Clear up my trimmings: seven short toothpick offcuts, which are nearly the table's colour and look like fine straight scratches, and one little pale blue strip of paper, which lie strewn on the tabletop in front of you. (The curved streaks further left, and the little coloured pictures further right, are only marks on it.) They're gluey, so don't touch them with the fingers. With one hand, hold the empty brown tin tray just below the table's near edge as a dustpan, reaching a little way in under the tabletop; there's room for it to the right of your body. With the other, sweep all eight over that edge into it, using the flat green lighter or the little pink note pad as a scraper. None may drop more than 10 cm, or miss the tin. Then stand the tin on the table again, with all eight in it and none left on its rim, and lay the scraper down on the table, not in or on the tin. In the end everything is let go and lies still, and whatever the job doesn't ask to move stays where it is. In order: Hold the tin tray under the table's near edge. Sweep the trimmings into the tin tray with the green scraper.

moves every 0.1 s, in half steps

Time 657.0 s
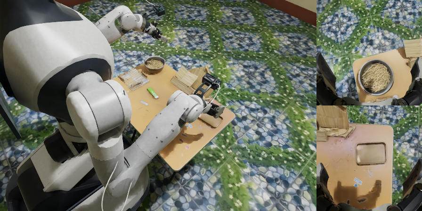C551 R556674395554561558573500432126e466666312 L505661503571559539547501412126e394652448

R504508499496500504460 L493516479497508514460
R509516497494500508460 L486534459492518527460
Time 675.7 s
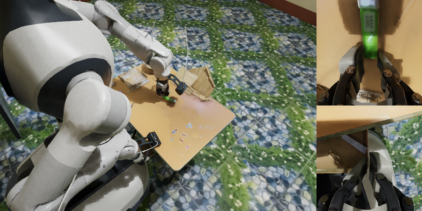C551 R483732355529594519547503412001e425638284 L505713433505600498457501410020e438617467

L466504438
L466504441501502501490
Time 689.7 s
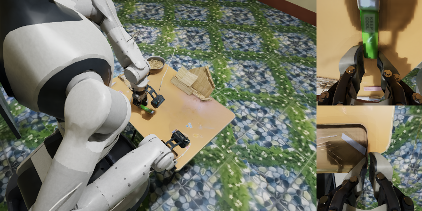C551 R513708340523594526570503428001e441637271 L477713418501600500445501417020e434612473

R538498546499504499499
R540502545497506500499
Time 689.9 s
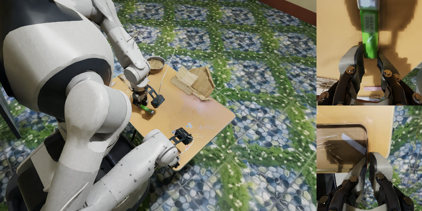C551 R516708343523594524568502427001e444641273 L477713418501600500445501417020e434612473

R538498549
R522500529
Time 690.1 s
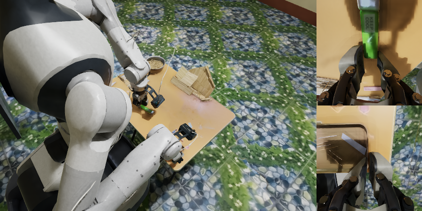C551 R520708348524594524568502426001e450646276 L477713418501600500445501417020e434612473

R518504522499502499499e540510501
R516508520e545510498
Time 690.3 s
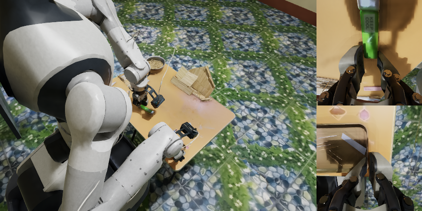C551 R522709350525594524567501426001e454647276 L477713418501600500445501417020e434612473

R516508520
R512506516499502501499
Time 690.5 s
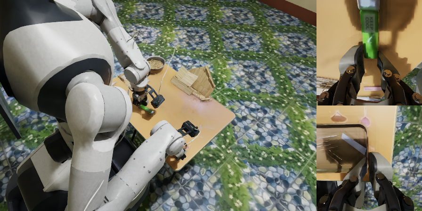C551 R523709352525594523567501426001e457648277 L477713418501600500445501417020e434612473

R511506514
R510504513e528502498
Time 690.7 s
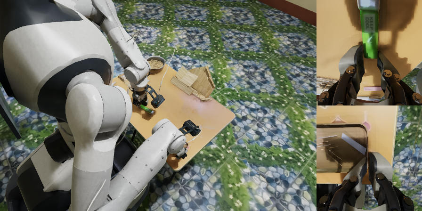C551 R524710353525594523566501425001e459649277 L477713418501600500445501417020e434612473

R504508507e526494489
R503512503
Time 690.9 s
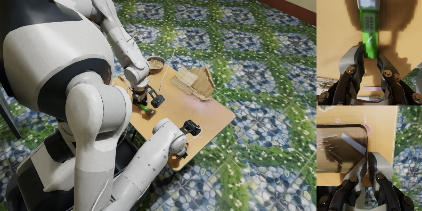C551 R525711353525594522566500425001e461649277 L477713418501600500445501417020e434612473

R500516503
R500510503
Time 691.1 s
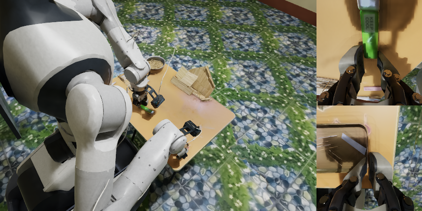C551 R525712353525594522566500425001e461649277 L477713418501600500445501417020e434612473

R499504501
Re510494493
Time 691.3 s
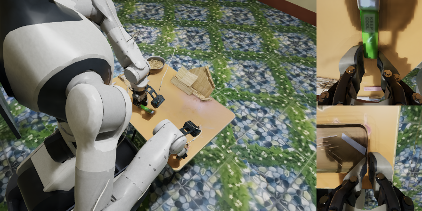C551 R525712354525594522566500425001e462649277 L477713418501600500445501417020e434612473

Re510494493
hold
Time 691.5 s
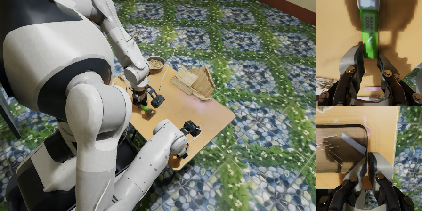C551 R525712354525594523566500425001e463648276 L477713418501600500445501417020e434612473

R497504500
hold
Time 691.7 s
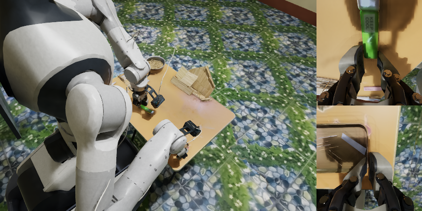C551 R525712354525594523566501425001e463648276 L477713418501600500445501417020e434612473

hold
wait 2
R500500500500500500514 L500500500501500501523
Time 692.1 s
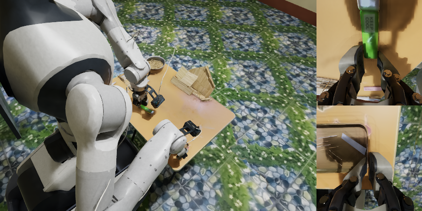C551 R525712354525594523566500425003e463648276 L477713418500600500445501417022e434612473

R500500500500500500512 L500500500501500501523
R500500500500500500509 L500500500500500500518
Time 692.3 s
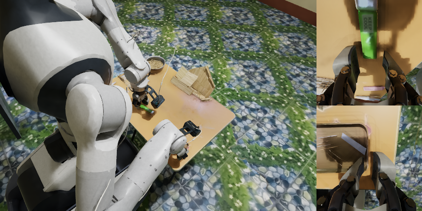C551 R525712354525594522566500425012e463648276 L477713418500600501445501417040e434612472

hold
hold
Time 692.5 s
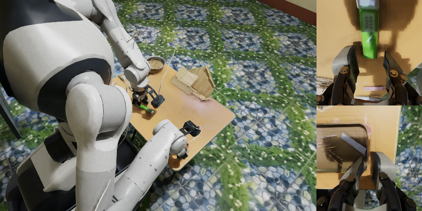C551 R525712354525594522566500425012e463648276 L476713418500600501445501417042e434612473

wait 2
R500482500 L500478500
R500466500 L500458500
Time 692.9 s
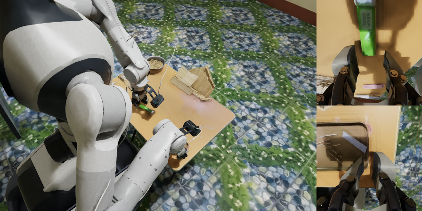C551 R525710354524594522566501425012e463648275 L476710418500600501445500417042e434611473

R510452496 L498440510
R517448492503500500500e530480480 L492430518
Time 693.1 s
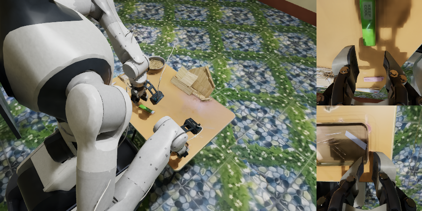C551 R525706353523594523566502425012e465647274 L475704419499600501445500417042e433607476

R536444483506500503500e539472474 L485424528
R550442472506500503500 L481420532
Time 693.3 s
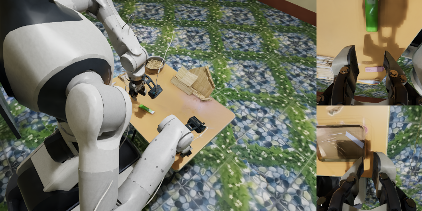C551 R528700352521594526567505426012e468644272 L473697422499600501445500417042e430603479

R540464478 L488452522
R520488489e512490492 L501482507
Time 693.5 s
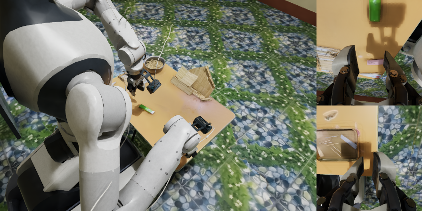C551 R532697350522594526566506425012e470643271 L472693424500600501445501417042e428600481

Re509492492
hold
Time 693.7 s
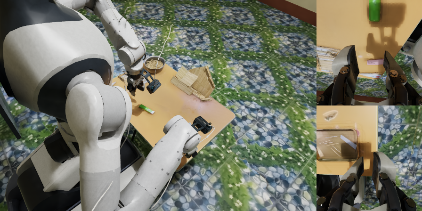C551 R532697350522594526566505425012e470643271 L472693424500600501445501417042e428600481

hold
hold
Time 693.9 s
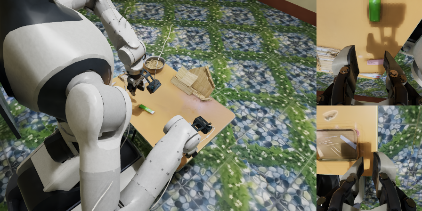C551 R532697350522594526566505425012e470643270 L472693424500600501445501417042e428600481

hold
hold
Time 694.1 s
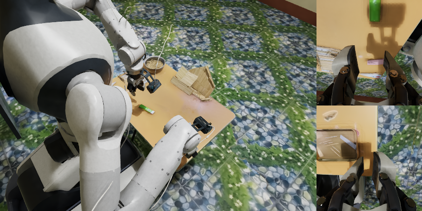C551 R532697350522594526566505425012e470643270 L472693424500600501445501417042e428600481

hold
hold
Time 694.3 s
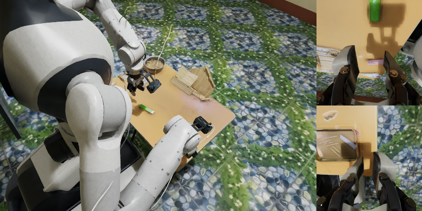C551 R532697350522594526566505425012e470643270 L472693424500600501445501417042e428600481

hold
hold
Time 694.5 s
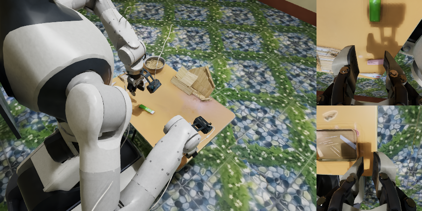C551 R532697350522594526566505425012e470643270 L472693424500600501445501417042e428600481

hold
hold
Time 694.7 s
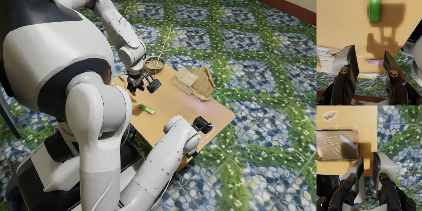C551 R532697350522594526566505425012e470643270 L472693424500600501445501417042e428600481

hold
hold
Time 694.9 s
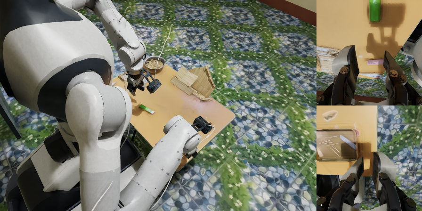C551 R532697350522594526566505425012e470643270 L472693424500600501445501417042e428600481

done
